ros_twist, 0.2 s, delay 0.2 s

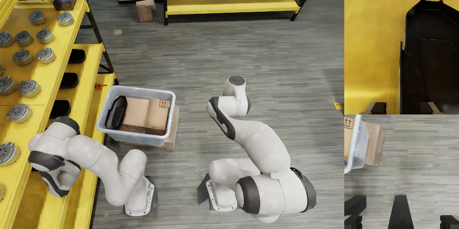R 325 -253 315, -1 -1 -100, -1 -100 2, 78. L 116 774 39, 6 50 -86, 100 -1 7, 31. Camera -196 50 1261, 49 -2 -87, -5 -100 -1

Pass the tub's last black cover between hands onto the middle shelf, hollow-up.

right_twist: {linear: {x: 0.000, y: 0.000, z: 0.000}, angular: {x: 0.00, y: 0.00, z: 0.00}}
right_gripper: {position: 0.078}
left_twist: {linear: {x: -0.004, y: -0.132, z: 0.129}, angular: {x: 0.00, y: 0.00, z: 0.00}}
left_gripper: {position: 0.031}
